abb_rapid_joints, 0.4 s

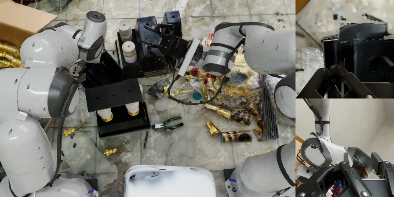R joints -9 15 27 -136 125 91 -18, 509 29 372, 26 89 37, 69 -44 58, 45. L joints -13 28 2 -116 17 134 116, 556 280 54, -10 25 -96, 61 -75 -26, 66. Camera -31 41 1134, 36 -1 -93, -7 -100 -2
T_ROB_R: MoveAbsJ [-9.1,15.0,27.1,-136.1,125.2,90.8,-18.2], vmax, fine, tool0;
T_ROB_R: g_MoveTo 44.8;
T_ROB_L: MoveAbsJ [-13.1,28.0,1.9,-115.8,16.8,133.8,115.7], vmax, fine, tool0;
T_ROB_L: g_MoveTo 65.6;

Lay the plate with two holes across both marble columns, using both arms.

T_ROB_R: MoveAbsJ [-9.1,14.9,27.1,-136.1,125.1,90.8,-18.2], vmax, fine, tool0;
T_ROB_R: g_MoveTo 45.4;
T_ROB_L: MoveAbsJ [-12.3,28.9,1.2,-117.0,16.0,139.8,116.3], vmax, fine, tool0;
T_ROB_L: g_MoveTo 65.9;
